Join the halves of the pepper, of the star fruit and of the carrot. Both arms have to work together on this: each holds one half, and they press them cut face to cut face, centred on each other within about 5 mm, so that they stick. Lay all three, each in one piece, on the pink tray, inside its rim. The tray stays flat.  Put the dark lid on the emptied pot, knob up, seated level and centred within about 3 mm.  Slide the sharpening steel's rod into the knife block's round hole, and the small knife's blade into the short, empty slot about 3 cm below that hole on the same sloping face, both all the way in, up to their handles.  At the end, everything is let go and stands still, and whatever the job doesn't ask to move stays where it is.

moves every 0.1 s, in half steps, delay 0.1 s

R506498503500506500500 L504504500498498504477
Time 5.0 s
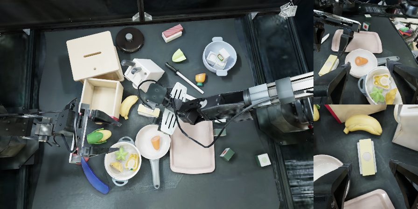C576 R499666287441578520534501594061 L478642262594532493499483401060

R512498505498510500500 L506510501493496507477
R527492511498522500500 L518516504486490517487
R539486514496532502500 L528520505482486524500
R544480518496540502500 L534518505477482528500
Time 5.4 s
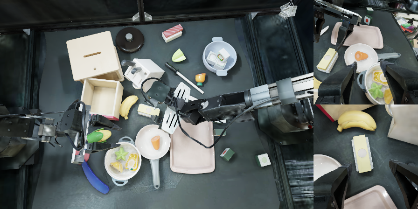C576 R503667289445580526546503589061 L479647262590542495505477403038

R544478520496542502500 L532516505477480530500
R540480524496544502500 L532510505477478530500
R538482526494544501500 L527508507479478530500
R531484529494544501500 L525502507481476528500
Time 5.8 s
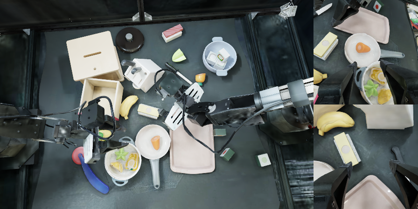C576 R510665293454581537568505574061 L482652263580560499524466409038

R525486531494544501500 L522498506481476528500
R521486532496544502500 L520496504481474528500
R515482534496546504500 L518492502481472528500
R511482535496546504500 L514490501481470526500
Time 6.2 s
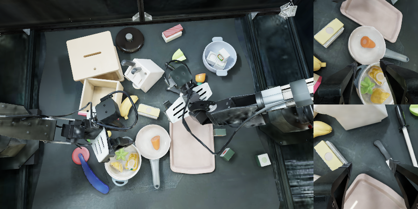C576 R516664298466582545584506553061 L484654264566575503545463419038

R510486537494546503500 L512488501484470525500
R508486541494548503500 L508486497484470523500
R508488541496548502500 L507482495482468522500
R508488543496548502500 L505482490482468522500
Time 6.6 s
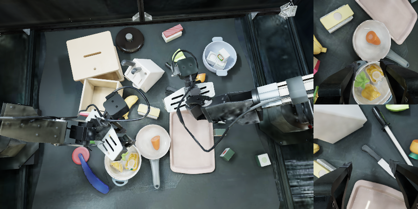C576 R519663304479584550596507528061 L483655263551586506566465434038

R508488541496548502500 L503482488482468522500
R506490543494548501500 L502482484482466522500
R506490543494548501500 L500482480482466522500
R504490545496548502500 L498484478484468523500
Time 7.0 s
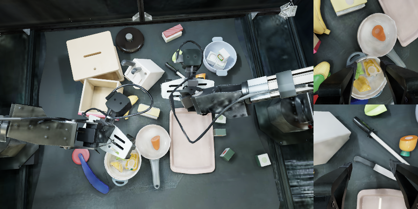C576 R522663310494586551600507500061 L481655261535593505584470454038

R504488543496548502500 L496482478484468523500
R502490542496548502500 L495484473486468523500
R502490542496546502500 L493486473486468525500
R502490544496546504500 L491492469485468527500
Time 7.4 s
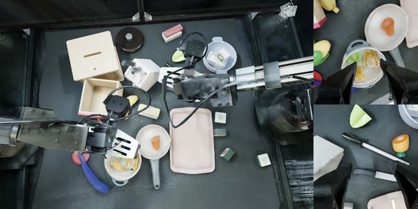C576 R523663316509587548596506472061 L478656256519598501595482474038

R502490544496548502500 L489498467485468527500
R500490546496548502500 L489506465487468527500
R498490546496548502500 L487512465489468527500
R493490548496548502500 L493518473492478517500
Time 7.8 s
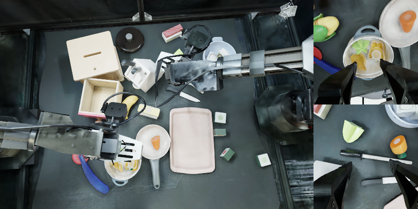C576 R524662323522589541584504446061 L474659250500600495600500495038

R489492547496548502500 L498522482495486510500
R483494551496546502500 L505510492496494502500
R477494552496546504500 L506498497
R482492538498532502500 L506492501
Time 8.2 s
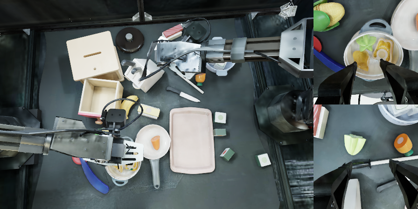C576 R522663330532590530566502425061 L473663248495600493600505500038

R483490534498526502500 L506492503
R481490530498524502500 L506490503
R481492532500526502500 L506490503
R485492533500524502500 L506490503
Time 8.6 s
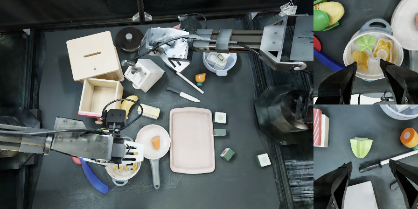C576 R520664333536590524557500418061 L473663247495600493600505500038

R490490523500514504500 L504490500
R496492518502510504500 L506490501
R498496516502508502500 L506490501
R498502516502506502500 L504492500
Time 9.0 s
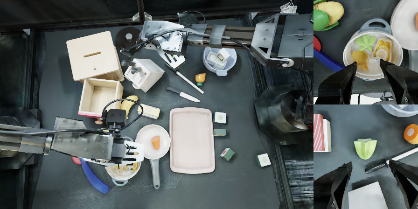C576 R519665336538590521550499413061 L473663247495600493600505500038

R500504518502506502500 L502494502
R498500516502506504500
R499494514502506504500
R499492512
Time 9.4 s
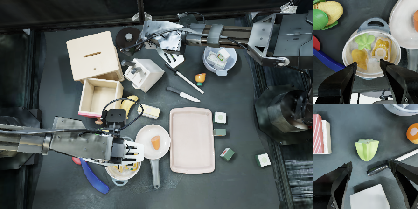C576 R519667337538590520548499412061 L474662247496600492600504500038

R499490510
R497490510
R499490510
R499490508
R499492508
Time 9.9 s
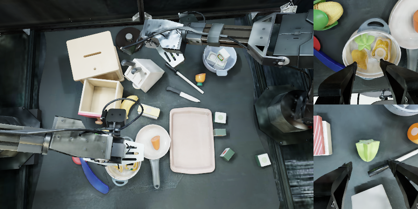C576 R519667338538590519547499412061 L474662248496600492600504500038

R498492504
R498492502
R498494502
hold
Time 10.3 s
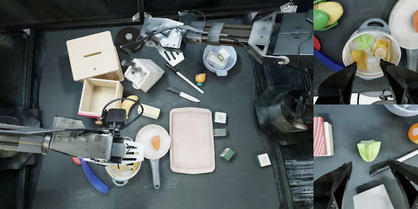C576 R519666338538590519547499412061 L474662248496600492600504500038

R498496500
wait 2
R508506503502496500500 L496514498504504502500
R517516508504492500500 L494526495508508505500
R525528508504492500500 L490544495508510505500
R527536509502494498500 L489552491505510507500
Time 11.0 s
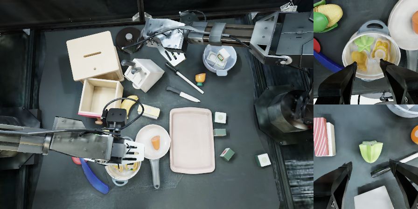C576 R520668339536591523549502413061 L474664248496600495600504498038

R525536508 L489554493505508507500
R522528506 L488546495503506506500
R520524504 L490538495504504504500
R518524502 L488534495502504504500
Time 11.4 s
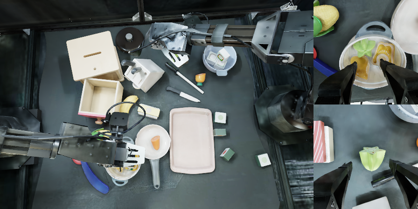C576 R522671341535590524550503414061 L474669247495600496600504496038

R516522502 L488534495501504506500
R516522504 L488534495501502506500
R514520501 L488532495501502506500
R516522500 L488530495
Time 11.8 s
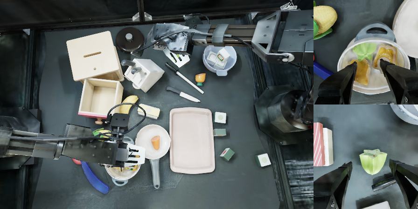C576 R523673342535591524550504414061 L474672247495600497600505496038

R516524500 L488528495
R514520497 L488524495
R514518497 L488520495
R514518497 L488518495
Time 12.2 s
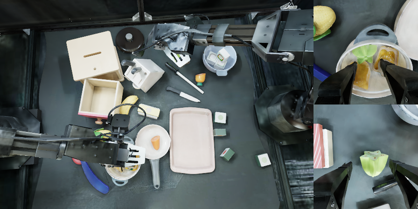C576 R523674342534591524550504414061 L473674247495600497600505496038

R512516497 L488518495
R512516497 L492512495
R514516497 L496506498
R510514497 L496504500
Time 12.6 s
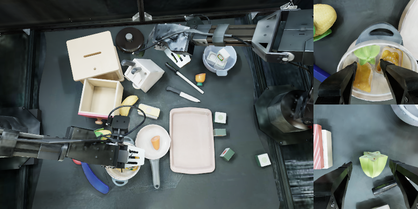C576 R524675342535590524550503414061 L472675247493600497600507495038

R506512499
R502506498
R502504498
hold
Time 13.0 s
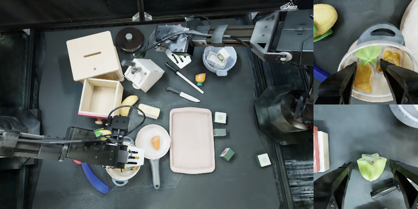C576 R525676342536590523550502414061 L472676247493600497600507495038

hold
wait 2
R500500500500498500460 L502500500500500498462
R500500500500498500460 L500500500500502500462
R500500500500498500460 L500500502500500500474
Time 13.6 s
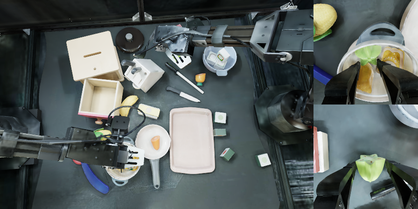C576 R525676342536590524550502414046 L472676247493600497600507495025

R500500500500500500460 L500498500500500500476
R500500500500500500460 L500498500500500500476
R500500500500498500460 L500500500500500500476
R500494500 L500494500
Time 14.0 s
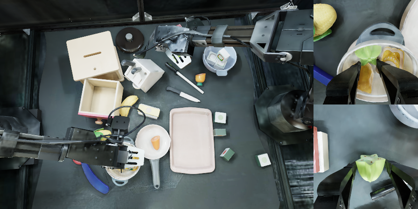C576 R525676342536590524551502414046 L472676247493600497600507495025

R500488498 L500490500
R500462500 L504462502
R498436498 L508436503
R494418499 L514418503
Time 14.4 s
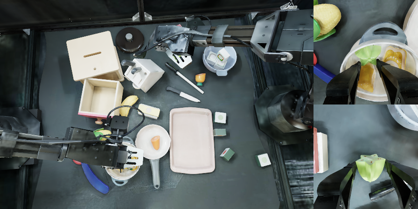C576 R526675342538590523551501414046 L471674247491600498599509494025

R490414503501502506490 L518416504499500494490
R488430501501502506490 L518432504499500494490
R488444503501500506490 L516448504499500494490
R488462503501500506490 L516466506499498494490
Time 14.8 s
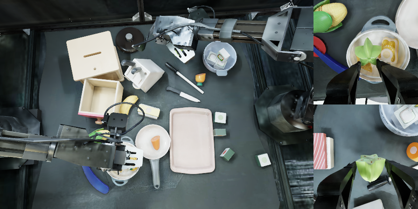C576 R526664341539589523551500414046 L471663247490599498599510494025

R488472503503500506490 L514476505499498494490
R488478503501500506490 L514480505499498494490
R488478503503500506490 L514480503499498492490
R488478503503500506490 L514480503499498492490
R488480503501500506490 L512482505501500494490
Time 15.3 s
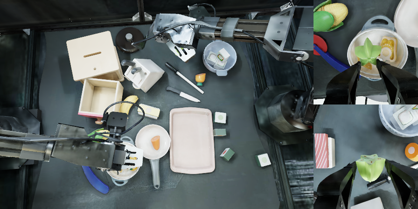C576 R526663342538589523551500414046 L471662247491600498599509494025

R490484503 L510486503
R494490501 L508492503
R496496500 L506494503
L502498502
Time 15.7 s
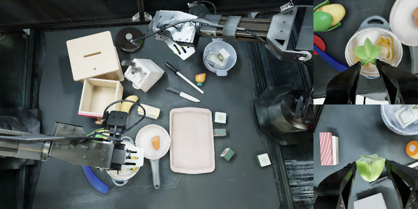C576 R525661342537590524551502414046 L473661247493600498600507494025

hold
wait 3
R507498487504496498490
R513494473506490497490
R525492448511482493490
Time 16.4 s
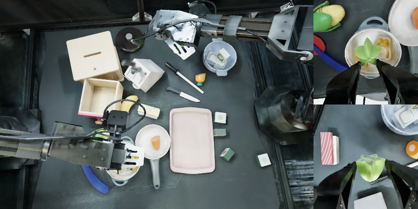C576 R526660341536590526553503415046 L473660247493600498600507494025

R531494429515474491490
R529494432515476491490
R527500428515474489490
R527504426517474490490
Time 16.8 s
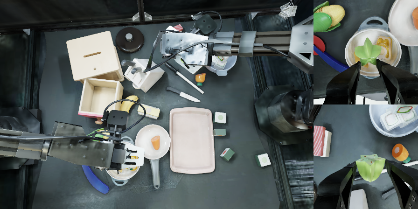C576 R529657330534586538564508424046 L473660247493600498600507494025

R525506432515474489490
R519506428515472489490
R521510426517472488490
R521512432515476489490
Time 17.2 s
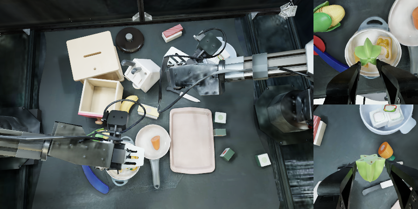C576 R532657318531580551576512436046 L473660247493600498600507494025

R519510430515474487490 L507488509496498500490
R519512428517474488490 L514476517490498499490
R519512433517476488490 L520472524490498499490
R516512435517474488490 L533460537484494496490
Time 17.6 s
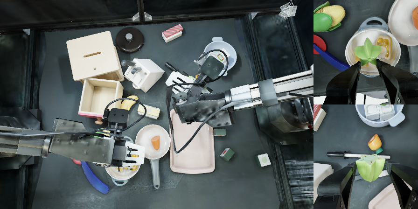C576 R533657305525574562585514449046 L474658249493600494600507494025

R516514439517476486490 L542452542478494496490
R516516435517474486490 L549446549476494496490
R511518429519474486490 L555454552472492497490
R509520427521472486490 L559462550468492499490
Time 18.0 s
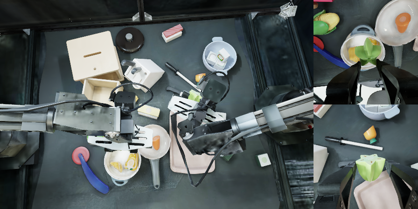C576 R533657293518568571592514464046 L481649257495598481600504496025

R507518432519474486490 L558468548470492499490
R499516432519474488490 L560472544468494499490
R491514427521474488490 L564474542466494497490
R488512433519476490490 L557480538470494497490
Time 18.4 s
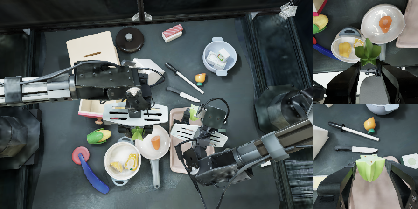C576 R533658283511560579597511478046 L489644263496594465600503498025

R478512434517476490490 L559484532470494497490
R468510435517476490490 L562486526466494497490
R464510438517478492490 L558490524468494497490
R459510444515480491490 L553502511470494497490
